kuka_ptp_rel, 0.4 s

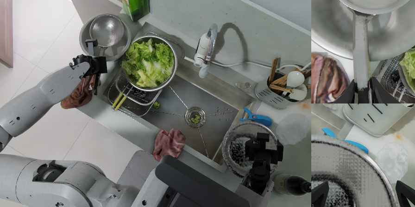R joints 24 -10 0 129 32 -46 27, 449 -245 109, 79 0 -62, 32 -86 40, 89. L joints -45 61 26 -120 119 33 -56, 392 504 114, 38 10 -92, 52 -84 12, 22. Camera 142 88 1202, 20 11 -97, 50 -87 0

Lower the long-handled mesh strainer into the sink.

L: PTP_REL {A1 -5.82, A2 -6.55, A3 6.28, A4 -5.96, A5 -15.55, A6 -1.03, A7 7.63}
L: GRIP(0.0)
